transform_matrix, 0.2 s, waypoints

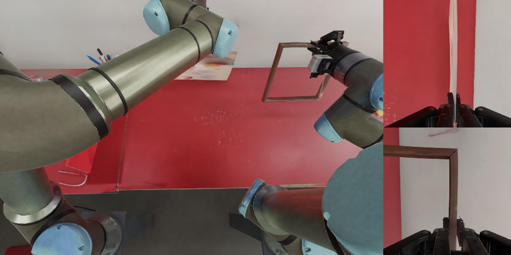R 570 -410 295, 90 0 -43, 43 0 90, 14. L 638 -8 188, 12 0 -99, 99 0 12, 3. Camera 89 8 746, 40 -2 -92, -2 -100 1
right matrix: -0.002 0.434 0.901 0.570 1.000 0.001 0.002 -0.410 0.000 0.901 -0.434 0.295; gripper: 0.014
left matrix: 0.000 0.993 0.115 0.638 1.000 0.000 0.003 -0.008 0.003 0.115 -0.993 0.188; gripper: 0.003

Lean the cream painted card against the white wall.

right matrix: -0.003 0.432 0.902 0.570 1.000 0.001 0.003 -0.410 0.001 0.902 -0.432 0.295; gripper: 0.000
left matrix: 0.000 0.994 0.105 0.641 1.000 0.000 0.004 -0.009 0.004 0.105 -0.994 0.185; gripper: 0.000
